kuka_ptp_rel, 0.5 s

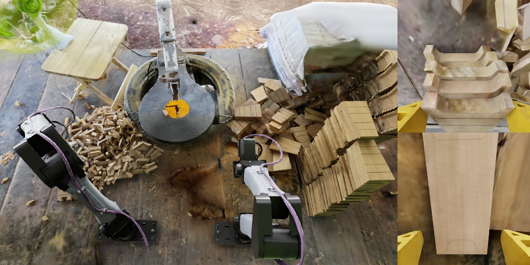R joints 1 72 25 -20 17 -6, 238 -247 30, 38 -30 -88, -1 -95 32, 70. L joints 45 116 83 -74 -13 36, 187 443 61, -36 -5 -93, 12 -99 1, 66. Camera -121 -29 928, 50 -1 -87, 2 -100 2

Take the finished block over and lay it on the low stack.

R: PTP_REL {A1 -1.08, A2 1.73, A3 -1.45, A4 3.45, A5 -0.42, A6 -1.03}
L: PTP_REL {A1 0.03, A2 -0.22, A3 0.19, A4 -0.59, A5 -0.16, A6 -0.04}
L: GRIP(25.3)
